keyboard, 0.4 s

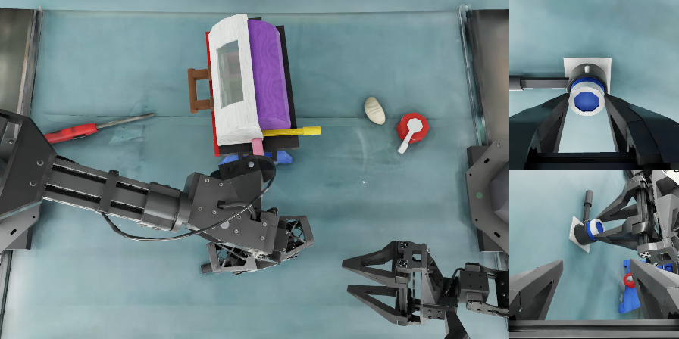R 151 681 13, -94 33 10, -23 -82 53, 59. L 9 733 61, 1 100 0, 96 -1 28, 31. Camera 783, 0 97 26, 100 0 0

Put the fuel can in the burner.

L> x31
